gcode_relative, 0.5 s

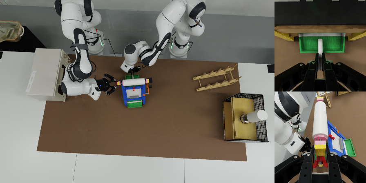R 510 -102 322, -31 73 -60, 93 11 -35, 25. L 340 -19 74, 10 1 -100, 12 -99 0, 10. Camera 875 42 1449, -27 -1 -96, -4 100 0

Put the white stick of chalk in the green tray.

T1 G91 G1 X0.0 Y0.0 Z0.0 A0.0 B0.0 C0.0 S0.0
T2 G91 G1 X25.6 Y3.2 Z-5.3 A0.9 B-5.4 C0.0 S0.0
